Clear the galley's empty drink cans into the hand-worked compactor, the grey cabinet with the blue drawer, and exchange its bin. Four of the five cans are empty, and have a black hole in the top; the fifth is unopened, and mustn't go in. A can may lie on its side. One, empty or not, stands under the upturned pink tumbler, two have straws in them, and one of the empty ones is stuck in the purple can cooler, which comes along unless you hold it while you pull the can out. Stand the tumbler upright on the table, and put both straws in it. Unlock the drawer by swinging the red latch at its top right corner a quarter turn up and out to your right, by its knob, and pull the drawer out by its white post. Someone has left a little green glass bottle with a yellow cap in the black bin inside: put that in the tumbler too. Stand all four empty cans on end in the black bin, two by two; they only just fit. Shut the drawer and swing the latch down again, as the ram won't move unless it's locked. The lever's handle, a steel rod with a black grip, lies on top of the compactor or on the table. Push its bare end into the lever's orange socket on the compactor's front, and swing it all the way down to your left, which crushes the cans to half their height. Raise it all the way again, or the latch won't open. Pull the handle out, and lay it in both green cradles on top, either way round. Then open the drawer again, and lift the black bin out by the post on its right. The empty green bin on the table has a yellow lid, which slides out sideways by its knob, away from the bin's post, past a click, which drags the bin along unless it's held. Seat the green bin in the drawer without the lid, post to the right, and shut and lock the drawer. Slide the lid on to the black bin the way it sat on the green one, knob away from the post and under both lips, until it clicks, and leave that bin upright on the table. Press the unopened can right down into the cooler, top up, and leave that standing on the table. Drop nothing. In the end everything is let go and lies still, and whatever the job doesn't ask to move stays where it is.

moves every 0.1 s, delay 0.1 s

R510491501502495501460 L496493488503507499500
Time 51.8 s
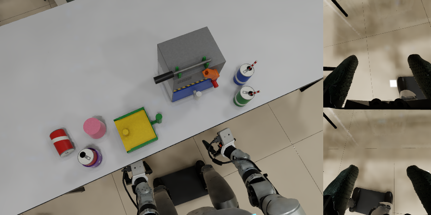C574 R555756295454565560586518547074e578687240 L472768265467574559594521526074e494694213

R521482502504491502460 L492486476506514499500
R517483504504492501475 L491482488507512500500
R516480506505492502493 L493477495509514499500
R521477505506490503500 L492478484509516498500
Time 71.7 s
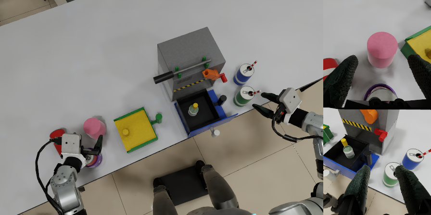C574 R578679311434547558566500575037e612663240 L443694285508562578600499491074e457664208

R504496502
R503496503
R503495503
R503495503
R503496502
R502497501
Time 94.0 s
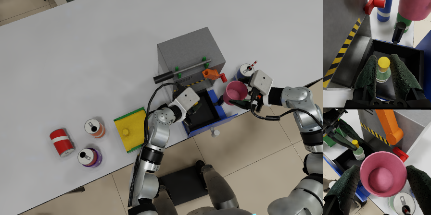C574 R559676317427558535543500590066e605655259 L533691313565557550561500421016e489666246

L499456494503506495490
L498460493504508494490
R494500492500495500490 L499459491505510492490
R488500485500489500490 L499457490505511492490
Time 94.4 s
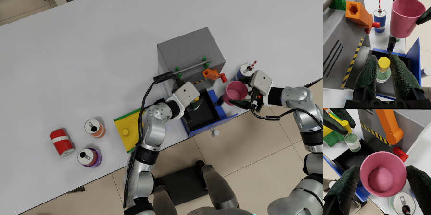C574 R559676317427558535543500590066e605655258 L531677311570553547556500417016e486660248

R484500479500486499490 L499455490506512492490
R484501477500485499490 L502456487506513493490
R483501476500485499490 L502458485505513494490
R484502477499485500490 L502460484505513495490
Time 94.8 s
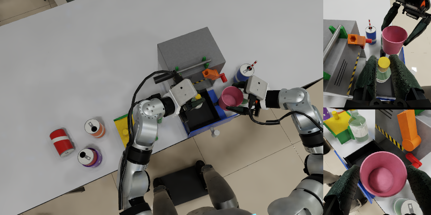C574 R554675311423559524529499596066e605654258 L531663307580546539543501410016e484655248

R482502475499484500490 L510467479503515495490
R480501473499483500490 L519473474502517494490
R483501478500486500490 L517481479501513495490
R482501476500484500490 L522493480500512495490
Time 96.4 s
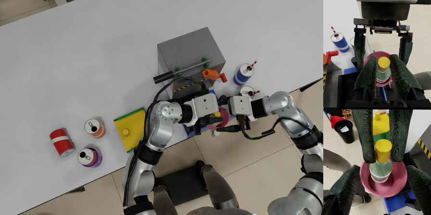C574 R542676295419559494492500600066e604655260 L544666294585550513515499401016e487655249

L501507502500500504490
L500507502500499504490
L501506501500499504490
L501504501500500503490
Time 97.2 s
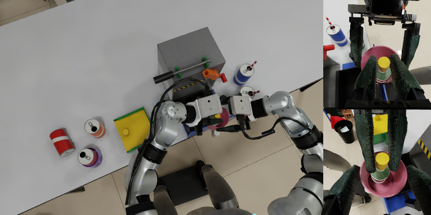C574 R542676295419559494492500600066e604655260 L545671294581557512515499401016e489655250

L500497501
L500497501
L500498501
L499498501
L499498501
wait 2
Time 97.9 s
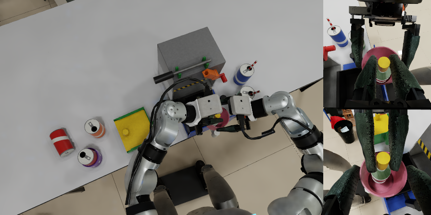C574 R542676295419559494492500600066e603655260 L545670294581557512515500401016e489655250

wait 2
L500500500500500500519
L500500500500500500519
L500500500500500500514
hold
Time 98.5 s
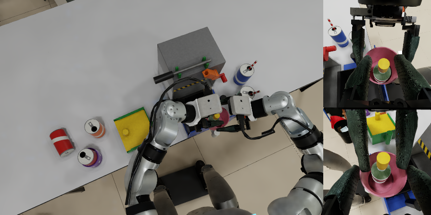C574 R542676295420559494492500600066e603655260 L545670294582557512515500401033e489654250

hold
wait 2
L489491498
L478481496
L476477495
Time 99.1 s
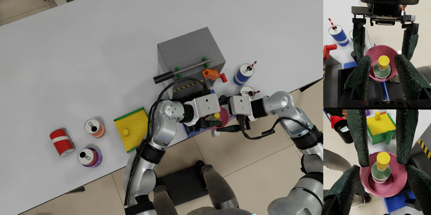C574 R542676295420559494492500600066e603655260 L542668295581557513516500401033e487654249

L479489494502496497500
L478501495505491495500
L476511497508486494500
L478514498509485493500
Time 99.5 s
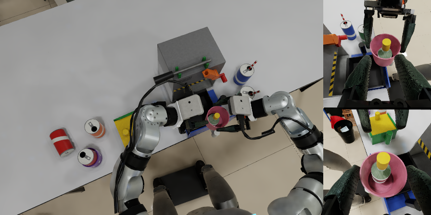C574 R542676295420559494492500600066e603655260 L532667294581555522525503403033e479656245

L479515499510484493500
L478515500511483492500
L477514501512483493500
L476513501513483493500
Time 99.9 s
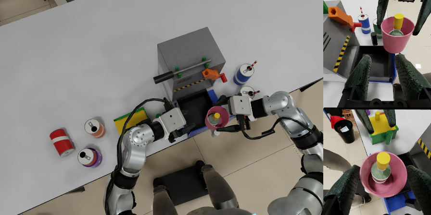C574 R542676295420559494492500600066e603655260 L523675293578545544545508411033e473670235

L475512502513483493500
L474513503513482493500
R485502504500506501490 L476511503511484495500
R471504509500511501490 L479509502510487496500
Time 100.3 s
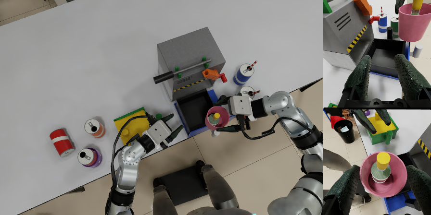C574 R542676295419559495494500600066e603656260 L514682294569532565565513425033e472681222

R463506510499514500490 L482509501509488496500
R464510510499514500490 L490506500506493497500
R467512510499512501490 L496502500503497499500
R471511509500510501490
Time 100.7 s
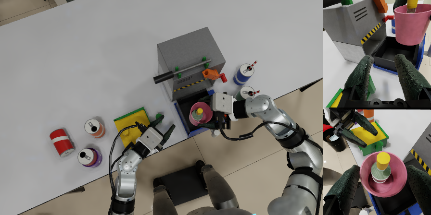C574 R529677299418556508509500600066e596660264 L508685295561523575574516435033e474685215

R477509509501508500490 L501502499
R486507507501506499490 L501502499
R489506506502504502490 L501502499
R489506505503504504490 L502502498
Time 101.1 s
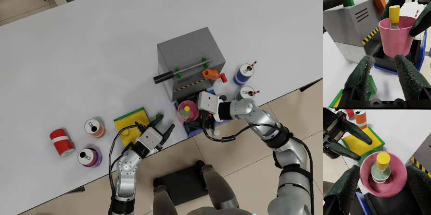C574 R521679302417554515517500598066e589664266 L508685295561523576574517435033e474685215

R488505504504503505490 L502502498
R490503504504503504490 L502501499
R492502504504502503490
R492503503504502503490
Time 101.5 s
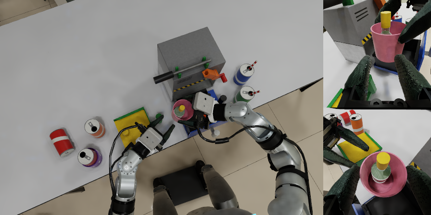C574 R517680303415549519521499598066e587667265 L508685295561523576574517435033e474685215

R492504502503502503490
R491504501503501503490
R494503501
R497503500
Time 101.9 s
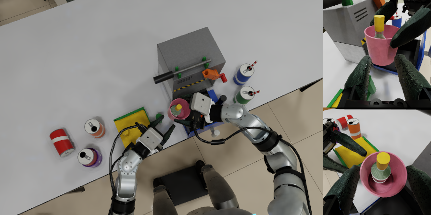C574 R514681304413544523524497597066e586669264 L508685294561523576574517435033e474685215

R498502498
R498502498
R498502498
R498502497
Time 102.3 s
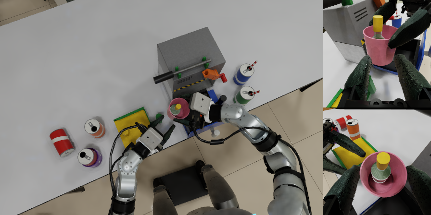C574 R514681304413544523525497597066e585670264 L508685294561523576574517435033e474685215

R498501498
hold
hold
hold
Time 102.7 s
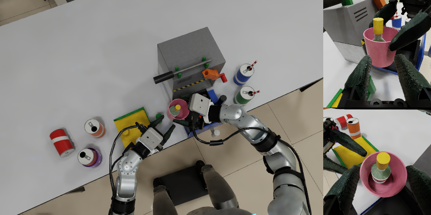C574 R514682304413544523524496597066e585670264 L508685294561523576574517435033e474685215

hold
L504504506500500500540
L508507513501499500540
L511509518500499500526
L510508517500499501507
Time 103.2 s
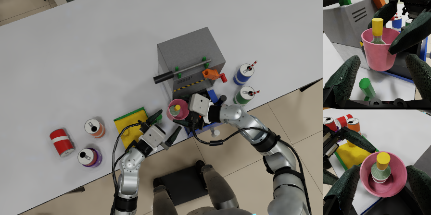C574 R514682304413544523524496597066e585670264 L510686297561522576574516435070e476686217

L508507514
L504505508
L504504507
L504502508
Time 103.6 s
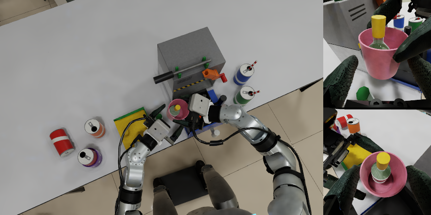C574 R514682304413544523524496597066e585670264 L513688301561523576575517436074e478686221

L505502508
L504502508
L505502507
L505501508
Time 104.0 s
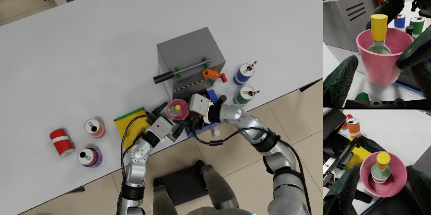C574 R514682304413544523524496597066e585670264 L515689304561523576575517436074e480686223

L504501506
L502500504
hold
hold
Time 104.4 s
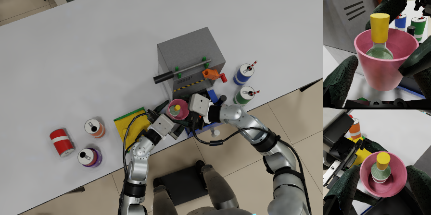C574 R514682304413544523524496597066e585670264 L516690305560523576575517436074e481685224

hold
hold
hold
hold
L500500500500500500460
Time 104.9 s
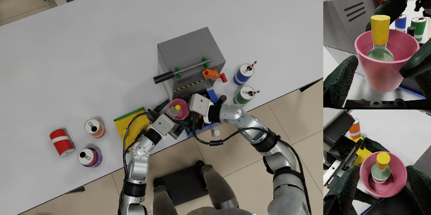C574 R514682304413544523524496597066e585670264 L516689306560523576575517436074e481685225

L500500500500500500460
L499500500500500500460
L499500500500500500460
L500500500500500500460
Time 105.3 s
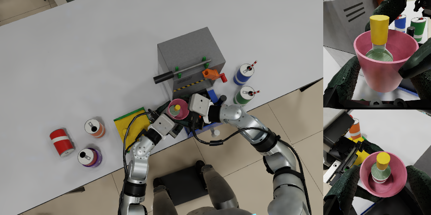C574 R514682304413544523524496597066e585670264 L516689305561523576574517435062e481685225

hold
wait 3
R501500500500500500514
R500500500500500500509
R501500500500500500507
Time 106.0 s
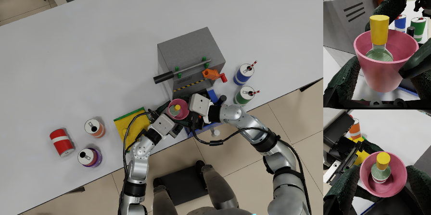C574 R513682304413544523524496597069e585670264 L516690305561523576575517436062e481685225

hold
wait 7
R513494496
R526488493
R533483489
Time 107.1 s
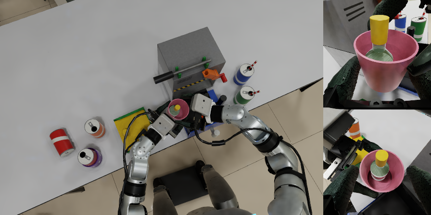C574 R517681304414545524524495597073e588670263 L516690305561523576575517436062e481685225

R522485491
R523492492499503503500
R530499493498507505500
R538501493498509506500
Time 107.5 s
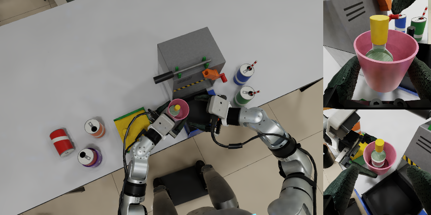C574 R527678301414544526527496596073e596668258 L516690305561523576575517436062e481685225

R525496497500506505500
R525497499500507505500
R530502498499509506500
R538506498498511507500
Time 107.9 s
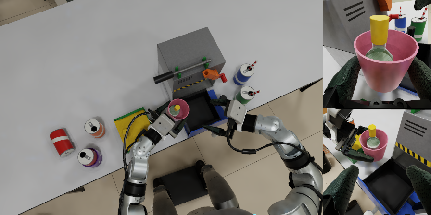C574 R539679299415540534537500593073e602670249 L516690305561523576575517436062e481685225

R525500499500507506500
R526500502500507506500
R532504504498509507500
R540509505497512508500
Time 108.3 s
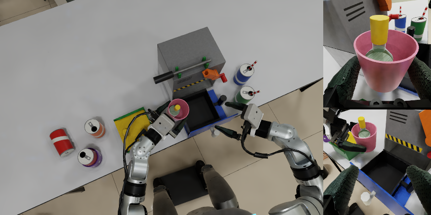C574 R549681299416535542546504588073e606672239 L516690305561523576575517436062e481685225

R528505505498509506500
R528505508498509505500
R532508511498511506500
R540512512496513507500
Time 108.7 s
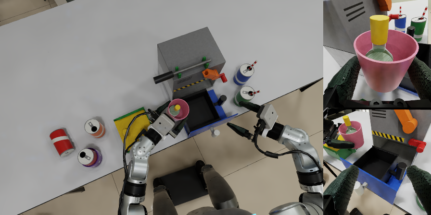C574 R560683301420530551556510582073e607673233 L516690305561523576575517436062e481685225

R528509508497509505500
R528509511497509504500
R531510514497511506500
R536512517497512506500
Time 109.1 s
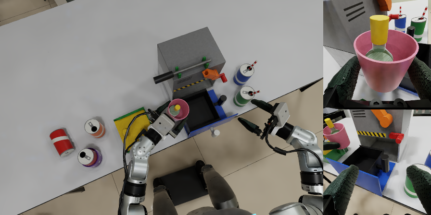C574 R571685306424526560565516575073e606674232 L516690305561523576575517436062e481685225

R527509512497509505500
R523509511497508504500
R520508510498507504500
R519507510498507503500
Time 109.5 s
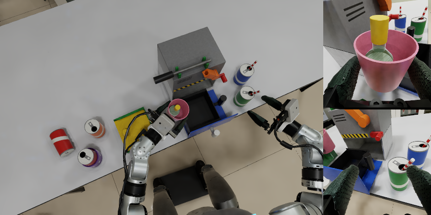C574 R580688311430523568572522566073e606674234 L516690305561523576575517436062e481685225

R517507508498506502500
R514506506498504502500
R511505505498503502500
R510505504498503501500
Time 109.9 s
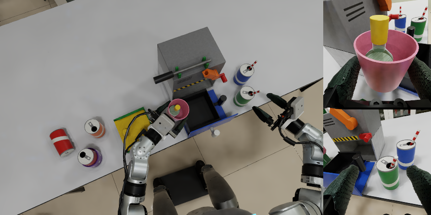C574 R585689314434521572575525562073e605674236 L516690305561523576575517436062e481685225

R509504503498503501500
R509504503499503501500
R509503504
R507503502499502500500
